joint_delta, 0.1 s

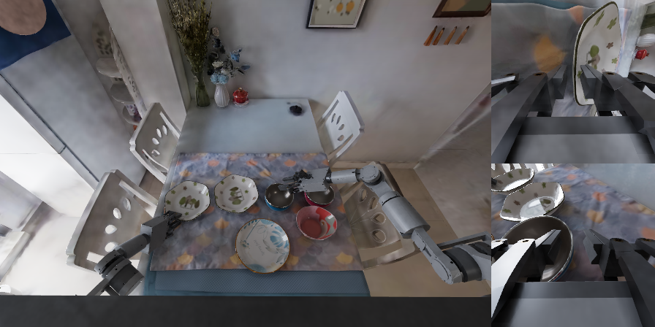R joints 117 -78 -87 -56 66 60 -67, 650 -163 73, 33 70 -63, 87 -49 -9, 35. L joints 103 105 -73 -96 30 41 -117, 498 288 39, 68 -18 -71, 69 -18 70, 20. Torso joints 30. Base. Camera 106 -3 850, 65 1 -76, 1 -100 -1

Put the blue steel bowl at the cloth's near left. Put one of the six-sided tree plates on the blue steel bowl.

R500500499497495498501465 L499480520500507505469480 B500500500
